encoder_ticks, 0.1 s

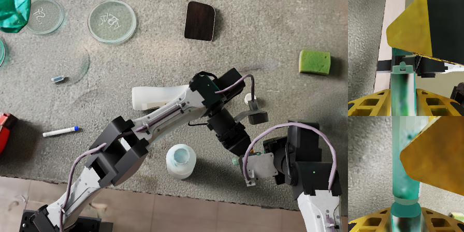R joints 5 66 49 -53 -6 -107, 244 -240 125, 34 14 -93, 85 37 37, 23. L joints -46 143 121 -62 73 6, 232 -182 123, -66 -69 -29, -35 -5 93, 23. Camera 53 -19 1049, 27 3 -96, 12 -99 0
2104,2794,2606,1442,1978,831,23,1527,3672,3427,1339,2883,2120,23

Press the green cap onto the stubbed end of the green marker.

2132,2789,2599,1448,1986,866,10,1528,3676,3428,1334,2882,2125,9
